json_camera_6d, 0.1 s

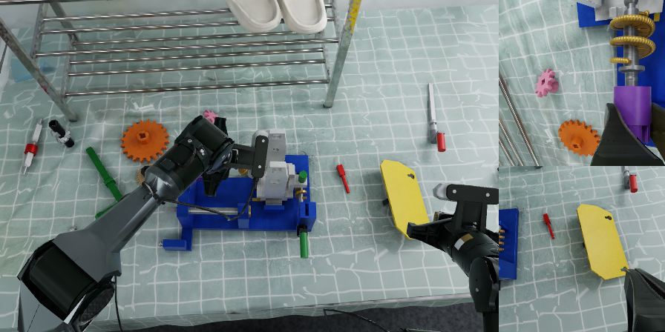R 326 89 717, 11 -21 97, 99 10 -9, 0. L -60 -10 831, 0 10 99, -14 98 -10, 28. Camera 899, -1 -43 -90
{"right": {"position": [0.326, 0.089, 0.717], "rotation": [0.078, -0.972, -0.222, 0.991, 0.099, -0.086], "gripper": 0.000}, "left": {"position": [-0.060, -0.010, 0.831], "rotation": [0.990, 0.141, -0.014, -0.142, 0.985, -0.102], "gripper": 0.028}}

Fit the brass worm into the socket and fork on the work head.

{"right": {"position": [0.326, 0.090, 0.717], "rotation": [0.078, -0.972, -0.222, 0.991, 0.099, -0.085], "gripper": 0.000}, "left": {"position": [-0.036, -0.020, 0.830], "rotation": [0.984, 0.178, -0.033, -0.179, 0.983, -0.034], "gripper": 0.000}}
